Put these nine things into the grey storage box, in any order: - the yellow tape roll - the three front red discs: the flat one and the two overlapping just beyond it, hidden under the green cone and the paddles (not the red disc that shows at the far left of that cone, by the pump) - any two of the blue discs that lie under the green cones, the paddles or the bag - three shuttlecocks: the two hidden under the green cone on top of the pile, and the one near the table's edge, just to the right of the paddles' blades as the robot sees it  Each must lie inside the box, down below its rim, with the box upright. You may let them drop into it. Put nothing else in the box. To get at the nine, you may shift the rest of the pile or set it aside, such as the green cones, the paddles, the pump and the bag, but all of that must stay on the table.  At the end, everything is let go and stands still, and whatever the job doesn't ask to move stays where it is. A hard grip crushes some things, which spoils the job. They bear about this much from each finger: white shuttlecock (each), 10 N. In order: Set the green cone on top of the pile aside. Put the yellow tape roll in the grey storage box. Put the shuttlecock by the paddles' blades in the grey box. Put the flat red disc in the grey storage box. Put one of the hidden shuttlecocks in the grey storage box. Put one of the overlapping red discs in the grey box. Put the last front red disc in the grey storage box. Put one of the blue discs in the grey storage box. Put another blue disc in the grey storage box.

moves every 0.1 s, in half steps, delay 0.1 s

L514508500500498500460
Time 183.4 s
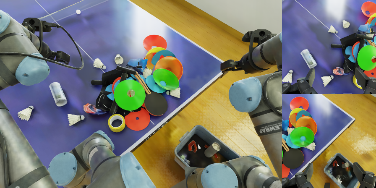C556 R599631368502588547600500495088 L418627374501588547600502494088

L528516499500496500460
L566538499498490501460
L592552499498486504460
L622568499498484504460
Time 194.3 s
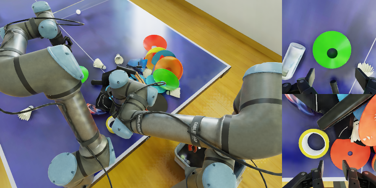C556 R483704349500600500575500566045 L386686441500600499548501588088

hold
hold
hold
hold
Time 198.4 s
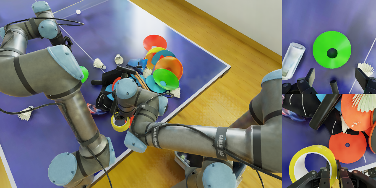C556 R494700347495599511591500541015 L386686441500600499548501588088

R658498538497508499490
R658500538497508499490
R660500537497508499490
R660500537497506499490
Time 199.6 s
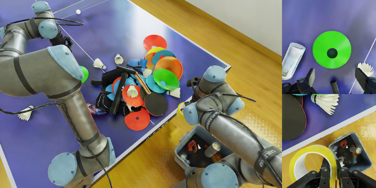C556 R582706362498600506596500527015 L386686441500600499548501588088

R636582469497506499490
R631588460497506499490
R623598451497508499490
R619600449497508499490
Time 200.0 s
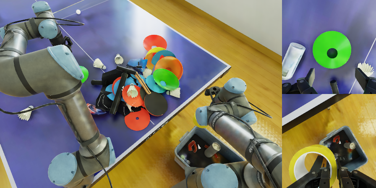C556 R607722355498600505597500523015 L386686441500600499548501588088

R617602445497508499490
R617602445497506499490
R618602447497506499490
R618604447497506499490
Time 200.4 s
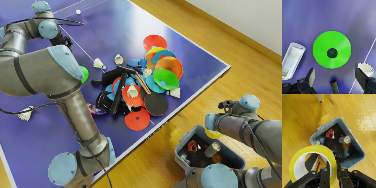C556 R628741346499600503598500518015 L386686441500600499548501588088

R617604445497508499490
R618602447497508499490
R610596450497506499490
R605592453497506499490
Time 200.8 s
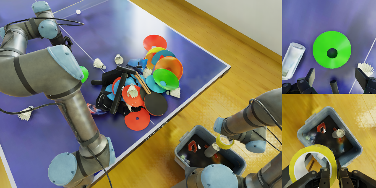C556 R652761335499600501599500513015 L386686441500600499548501588088

R578568466
R554546478
R522518491500502500535
R510508496500502500535
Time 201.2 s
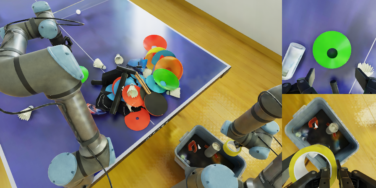C556 R661769331499600500599501511021 L386686441500600499548501588088

R500500500500500500535
R500500500500500500524
R500500500500500500511
hold
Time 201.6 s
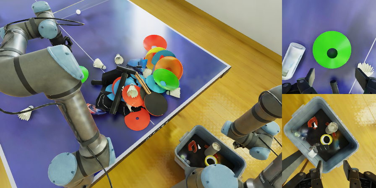C556 R661769331499600500599501511050 L386686441500600499548501588088

hold
hold
hold
hold
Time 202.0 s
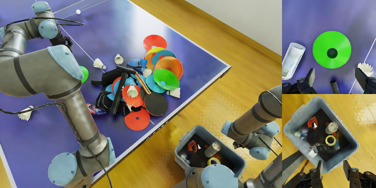C556 R661769331499600500599501511050 L386686441500600499548501588088

hold
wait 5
R491490508500496500526
R482480516500490500526
R457450537500478500524
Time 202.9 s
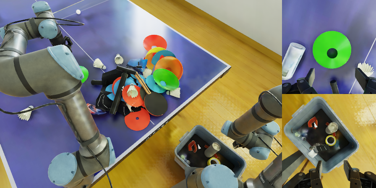C556 R659768332499600500599501513064 L386686441500600499548501588088

R439430553500470500512
R419406570499462498500
R410400575500460500500
R405394578502458499500
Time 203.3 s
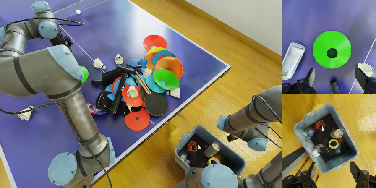C556 R646753343500600499594501534076 L386686441500600499548501588088

R405394578502458499500
R405394578502456499500
R408394579500456500500
R407394577500456500500
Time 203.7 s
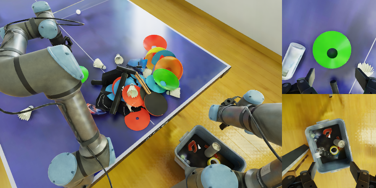C556 R629734357500600500581500559076 L386686441500600499548501588088

R406394580500456500500
R403396579500456500500
R405398581500456500500
R395412585500454500500
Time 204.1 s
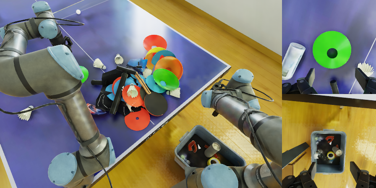C556 R611715371500600499562501579076 L386686441500600499548501588088

R389428591502452499500
R381460596500450500500
R380484599500450500500
R388514592500456500500
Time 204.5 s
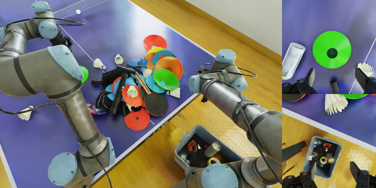C556 R591706389500600499534501594076 L386686441500600499548501588088

R397528584501462502500
R428528559500474500500
R452520540500482500500
R480508517500492500500
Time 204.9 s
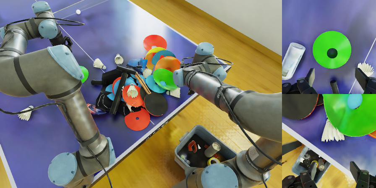C556 R576710400500600500516500599076 L386686441500600499548501588088

R491504508
hold
hold
hold
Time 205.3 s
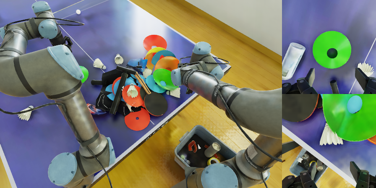C556 R575710401500600500514500599076 L386686441500600499548501588088

R491518501
R484534501
R467568500
R460586499
R451578500
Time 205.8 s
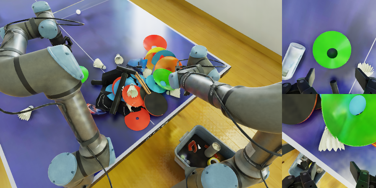C556 R570720402500600500515500599076 L386686441500600499548501588088

R452552502
R451524505
R451516505
R455506507
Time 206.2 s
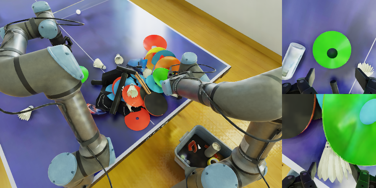C556 R562727402500600500515501599076 L386686441500600499548501588088

R457504506
R474502504
R488502500
hold
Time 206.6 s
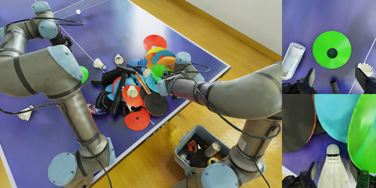C556 R557728403500600500515500599076 L386686441500600499548501588088

hold
hold
R500500500500500500465
R500500500500500500465
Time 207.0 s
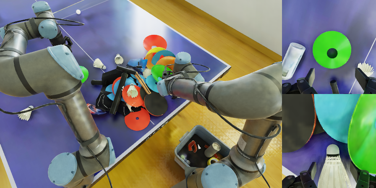C556 R557728403500600500514500599074 L386686441500600499548501588088

R500500500500500500467
R500500500500500500483
hold
hold
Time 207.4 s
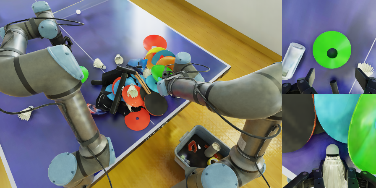C556 R557728403500600500514500599041 L386686441500600499548501588088

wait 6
R511496498
R521492496
R535478495
R539466494
R536444497
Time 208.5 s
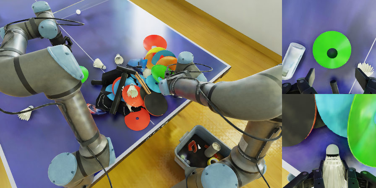C556 R562725402500600499514501599041 L386686441500600499548501588088

R528428496
R517434501
R512450500
R506476501
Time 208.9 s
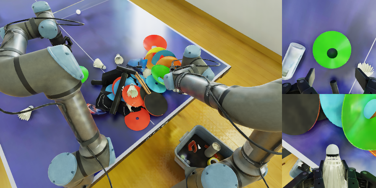C556 R565715402500600499514501599041 L386686441500600499548501588088

R503486501
hold
hold
hold
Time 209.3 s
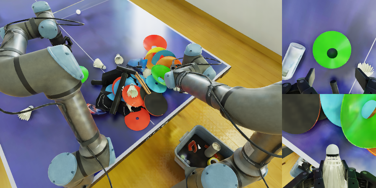C556 R566713402500600500514500599041 L386686441500600499548501588088

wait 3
R512498490500504500500
R523496481
R556492453500512500500
R577488435500516500500
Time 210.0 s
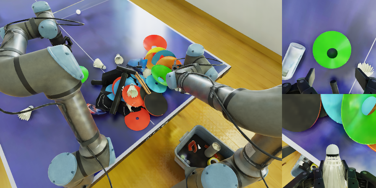C556 R570712399500600500517500599041 L386686441500600499548501588088

R603496412500522500500
R609506406500522500500
R614530403500524500500
R611544406500526500500
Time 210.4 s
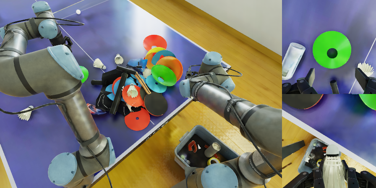C556 R589712382500600500531500595041 L386686441500600499548501588088

R605570411500526500500
R596582416500524500500
R587598424500524500500
R584606426499522498500
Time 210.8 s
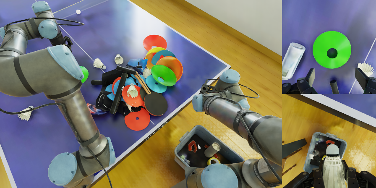C556 R608726367500600501546500589041 L386686441500600499548501588088

R580614428497522499500
R580614428498522501500
R581614430498522501500
R580612428500522500500
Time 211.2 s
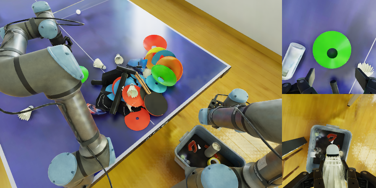C556 R623747354500600500558500581041 L386686441500600499548501588088

R573604433500520500500
R567598437500520500500
R548570456498514501500
R532548468498510501500
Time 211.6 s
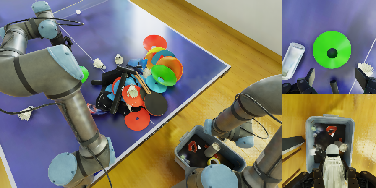C556 R635764343500600500568500574041 L386686441500600499548501588088

R513520487500504500519
R505510492500502500519
R498502497500500500517
hold
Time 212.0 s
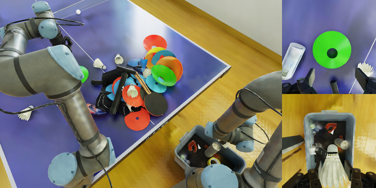C556 R637767342500600500569500572060 L386686441500600499548501588088

hold
hold
hold
hold
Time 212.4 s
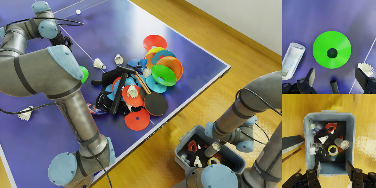C556 R637767342500600500569500572060 L386686441500600499548501588088

hold
hold
hold
hold
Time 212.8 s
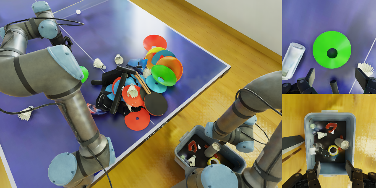C556 R637767342500600500569500572060 L386686441500600499548501588088

hold
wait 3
R493490504498506501476
R484478508498510504476
R462448519495526508479
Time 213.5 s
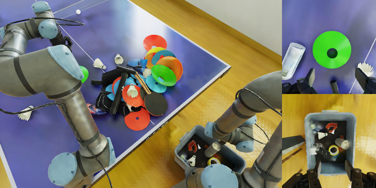C556 R636765342499600499571501570042 L386686441500600499548501588088

R444424528494536513494
R423396539493552516500
R412382541493558519500
R407374544491562520500
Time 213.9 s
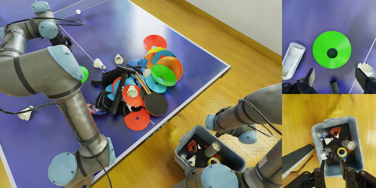C556 R623749347489599496588512547036 L386686441500600499548501588088

R407374544489562521500
R406374545489562521500
R404374543491562520500
R404376543492562521500
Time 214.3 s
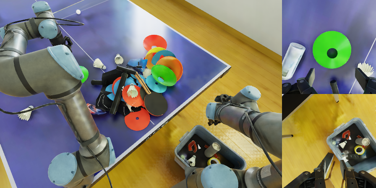C556 R603724356472596498596528503036 L386686441500600499548501588088

R402378543492562521500
R392386539495564522500
R382392534498566523500
R369408525502568525500
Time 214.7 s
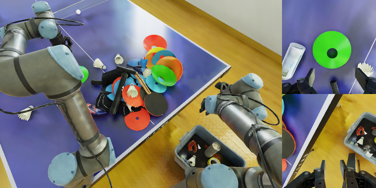C556 R586705362461592507587539469036 L386686441500600499548501588088

R362420521505568527500
R352442513510568527500
R348454506514568526500
R342474497518566524500
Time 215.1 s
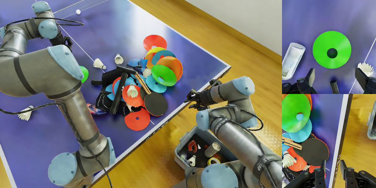C556 R559693365455584531558554439036 L386686441500600499548501588088

R343482495520564525500
R341492491522562524500
R342494488524562523500
R342496488523560521500
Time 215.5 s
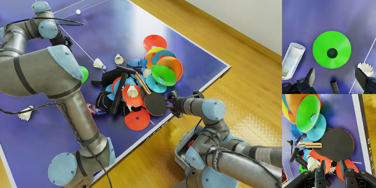C556 R530692364462571559522569431036 L386686441500600499548501588088

R343496487524560523500
R344498489523560521500
R343496487524562523500
R362506495520554521500
